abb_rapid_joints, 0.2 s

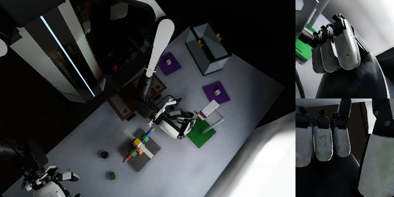R joints -68 -43 47 66 55 -61, 411 -292 74, 35 69 -63, -89 45 0, 42, tips 39 101 69, 40 35 75, 23 74 8, 39 72 -5, 53 72 -17. L joints 41 -96 79 -69 -71 -154, 507 230 85, 27 77 -58, 94 -33 0, 4, tips 32 -88 67, 31 -57 69, 19 -74 9, 32 -73 -5, 47 -73 -20. Camera 541 -50 857, -27 23 -93, 65 76 0
T_ROB_R: MoveAbsJ [-67.9,-42.9,47.1,65.9,54.8,-61.1], vmax, fine, tool0;
T_ROB_R: g_MoveTo 42.1;
T_ROB_R: Set_thumb [39.0,101.3,68.6];
T_ROB_R: Set_index [39.8,34.7,74.5];
T_ROB_R: Set_middle [23.4,73.8,8.2];
T_ROB_R: Set_ring [38.6,71.8,-4.9];
T_ROB_R: Set_little [52.8,72.4,-16.7];
T_ROB_L: MoveAbsJ [40.9,-95.7,79.2,-69.4,-70.8,-154.3], vmax, fine, tool0;
T_ROB_L: g_MoveTo 3.7;
T_ROB_L: Set_thumb [31.7,-87.8,67.5];
T_ROB_L: Set_index [30.6,-57.2,69.3];
T_ROB_L: Set_middle [19.4,-73.8,8.8];
T_ROB_L: Set_ring [32.0,-72.8,-4.8];
T_ROB_L: Set_little [47.3,-72.7,-19.9];

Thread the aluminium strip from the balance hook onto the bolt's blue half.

T_ROB_R: g_MoveTo 47.8;
T_ROB_R: Set_index [39.8,35.0,74.5];
T_ROB_L: MoveAbsJ [41.0,-95.6,79.4,-69.4,-70.5,-154.6], vmax, fine, tool0;
T_ROB_L: g_MoveTo 0.0;
T_ROB_L: Set_thumb [31.8,-86.9,67.1];
T_ROB_L: Set_index [30.5,-58.1,68.8];
